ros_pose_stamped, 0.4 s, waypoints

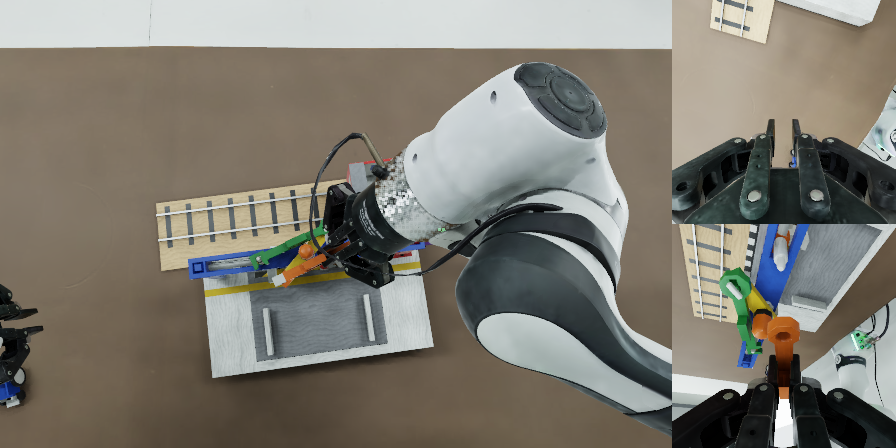R 505 16 284, -23 47 -85, -91 -42 2, 11. L 418 403 263, 0 1 -100, -92 -39 -1, 20. Camera 454 15 873, 15 -1 -99, 0 -100 1
right_pose: {position: {x: 0.5050, y: 0.0155, z: 0.2844}, orientation: {x: -0.811, y: 0.519, z: 0.233, w: 0.140}}
right_gripper: {position: 0.0108}
left_pose: {position: {x: 0.4184, y: 0.4025, z: 0.2629}, orientation: {x: -0.833, y: 0.553, z: -0.001, w: 0.004}}
left_gripper: {position: 0.0199}

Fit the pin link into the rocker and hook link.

right_pose: {position: {x: 0.5083, y: 0.0139, z: 0.2384}, orientation: {x: -0.810, y: 0.520, z: 0.227, w: 0.147}}
right_gripper: {position: 0.0008}
left_pose: {position: {x: 0.4184, y: 0.4026, z: 0.2629}, orientation: {x: -0.834, y: 0.552, z: -0.001, w: 0.004}}
left_gripper: {position: 0.0201}
